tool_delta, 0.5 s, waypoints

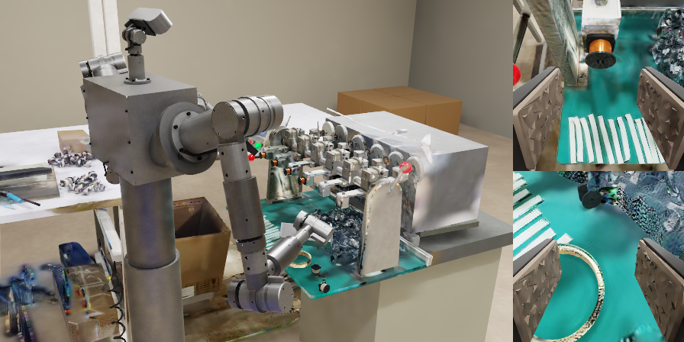R 171 777 1447, 18 64 74, 97 0 -24, 46. L -21 588 1849, 64 71 28, 41 -1 -91, 46. Camera 843, 0 34 94, 100 0 0

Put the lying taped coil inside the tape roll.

R455499450478500528499 L500500500500500500499
